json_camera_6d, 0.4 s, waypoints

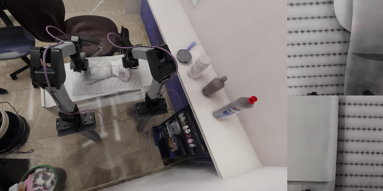R -99 -212 994, -18 8 98, 97 -13 18, 27. L -398 -161 931, -14 34 93, 98 -9 18, 27. Camera 881, 13 -39 -91
{"right": {"position": [-0.099, -0.212, 0.994], "rotation": [-0.141, -0.988, 0.055, 0.974, -0.129, 0.185], "gripper": 0.027}, "left": {"position": [-0.398, -0.161, 0.931], "rotation": [-0.145, -0.936, 0.322, 0.979, -0.089, 0.181], "gripper": 0.027}}

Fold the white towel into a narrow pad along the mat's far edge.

{"right": {"position": [-0.100, -0.193, 0.995], "rotation": [-0.088, -0.992, -0.087, 0.978, -0.102, 0.181], "gripper": 0.028}, "left": {"position": [-0.395, -0.161, 0.940], "rotation": [-0.083, -0.993, -0.086, 0.977, -0.097, 0.187], "gripper": 0.028}}
